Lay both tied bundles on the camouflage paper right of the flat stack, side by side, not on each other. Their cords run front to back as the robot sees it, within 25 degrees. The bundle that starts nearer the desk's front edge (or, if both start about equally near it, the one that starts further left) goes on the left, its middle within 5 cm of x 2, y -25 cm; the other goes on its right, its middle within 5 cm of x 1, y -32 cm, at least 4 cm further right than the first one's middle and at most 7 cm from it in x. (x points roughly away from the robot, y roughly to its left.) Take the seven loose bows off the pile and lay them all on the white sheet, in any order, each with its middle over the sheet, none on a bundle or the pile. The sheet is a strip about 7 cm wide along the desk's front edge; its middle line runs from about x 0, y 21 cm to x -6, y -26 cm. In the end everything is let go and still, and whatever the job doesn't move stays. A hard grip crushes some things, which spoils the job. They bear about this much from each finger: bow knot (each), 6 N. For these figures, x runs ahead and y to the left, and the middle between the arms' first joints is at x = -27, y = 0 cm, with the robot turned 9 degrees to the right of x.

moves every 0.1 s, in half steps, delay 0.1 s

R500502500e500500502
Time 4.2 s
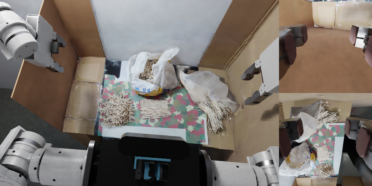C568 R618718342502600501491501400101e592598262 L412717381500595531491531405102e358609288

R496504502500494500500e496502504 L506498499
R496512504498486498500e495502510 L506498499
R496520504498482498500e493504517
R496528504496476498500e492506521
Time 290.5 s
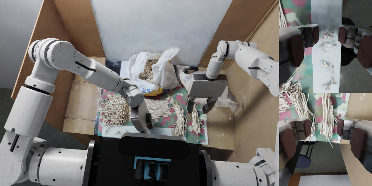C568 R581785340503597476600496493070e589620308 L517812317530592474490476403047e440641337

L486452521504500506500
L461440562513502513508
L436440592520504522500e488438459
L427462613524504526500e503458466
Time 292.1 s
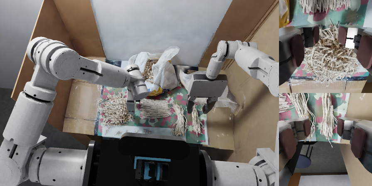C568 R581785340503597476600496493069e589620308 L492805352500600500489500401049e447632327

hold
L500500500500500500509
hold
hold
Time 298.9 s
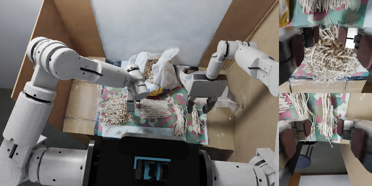C568 R581785340503597476600496493069e589620308 L492805352500600500489500401046e447632327

hold
L500500500500500500506
hold
L500500500500500500505
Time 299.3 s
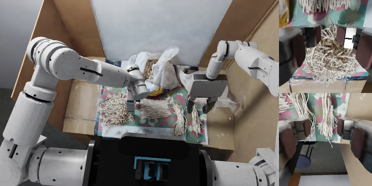C568 R581785340503597476600496493070e589620308 L492805352500600500489500401052e447632327

hold
hold
L500500500500500500508
hold
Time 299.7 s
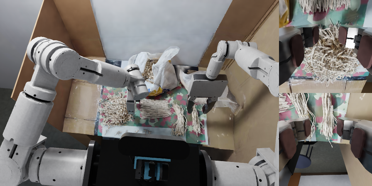C568 R581785340503597476600496493070e589620308 L492805352500600500489500401047e447632327

hold
L500500500500500500507
hold
hold
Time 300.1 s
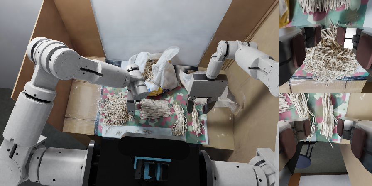C568 R581785340503597476600496493069e589620308 L492805352500600500489500401051e447632327

L500502500500500500505
L500504502
L500512502500500500505
L500520500
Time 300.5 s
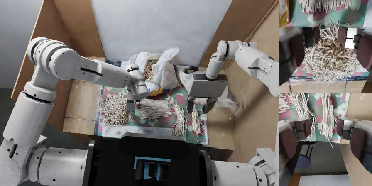C568 R581785340503597476600496493070e589620308 L492806352500600500489500401052e447633327

L498526500e500520518
L498528500498500500507e498524520
L498520498
L498510498
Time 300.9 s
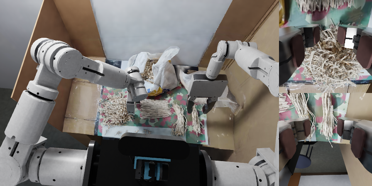C568 R581785340503597476600496493069e589620308 L492811352500600499489499401043e448636329

L496504500500500500510
L496502500
L498502500500500500495
hold
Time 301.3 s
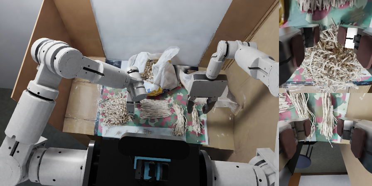C568 R581785340503597476600496493070e589620308 L492811353500600500489500401046e447637330

L500502500500502500495e489504511
L500500500500502500495e489504511
hold
hold
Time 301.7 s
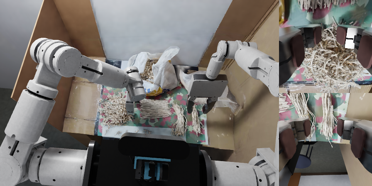C568 R581785340503597476600496493069e589620308 L491811353500600500488500401039e447637331

hold
hold
hold
hold
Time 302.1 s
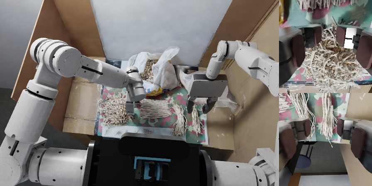C568 R581785340503597476600496493070e589620308 L491811353500600500488500401037e447637331

hold
hold
hold
hold
